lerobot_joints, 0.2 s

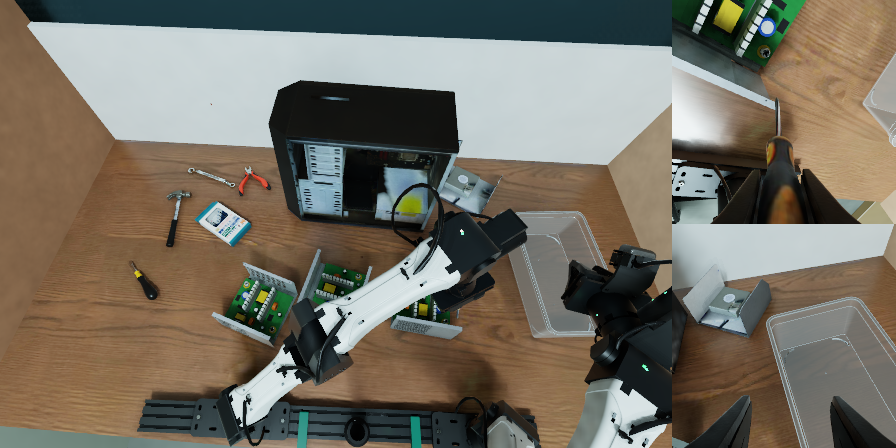R joints -40 52 50 -30 -27 -12, 272 -386 284, 87 -15 -46, -20 -98 -6, 38. L joints -59 133 147 -92 10 -85, 225 -170 223, -2 -27 -96, 44 -87 24, 19. Camera 6 48 870, 50 3 -87, 6 -100 0
{"right_j1.pos": -40.2, "right_j2.pos": 52.2, "right_j3.pos": 50.2, "right_j4.pos": -29.8, "right_j5.pos": -26.9, "right_j6.pos": -12.4, "right_grip.pos": 41, "left_j1.pos": -59.2, "left_j2.pos": 132.5, "left_j3.pos": 147.2, "left_j4.pos": -91.5, "left_j5.pos": 10.1, "left_j6.pos": -85.3, "left_grip.pos": 21}

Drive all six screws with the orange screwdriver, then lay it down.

{"right_j1.pos": -41.1, "right_j2.pos": 54.4, "right_j3.pos": 51.7, "right_j4.pos": -28.4, "right_j5.pos": -23.0, "right_j6.pos": -10.9, "right_grip.pos": 43, "left_j1.pos": -60.9, "left_j2.pos": 137.8, "left_j3.pos": 147.9, "left_j4.pos": -89.9, "left_j5.pos": 5.4, "left_j6.pos": -95.2, "left_grip.pos": 0}
